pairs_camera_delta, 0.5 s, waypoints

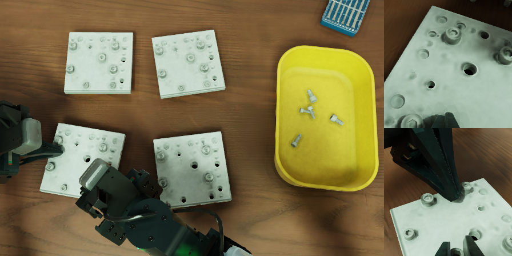R -146 77 633, -75 -40 52, 59 -77 26, 8. L -225 39 679, 78 10 61, 16 92 -36, 0. Camera 712, 2 -30 -95

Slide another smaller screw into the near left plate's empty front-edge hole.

R: position x=-8 y=+13 z=+7 rotation rx=+1.0 ry=-2.2 rz=-4.1 grip=-6 | L: position x=-2 y=+9 z=+9 rotation rx=-1.8 ry=-1.9 rz=+1.6
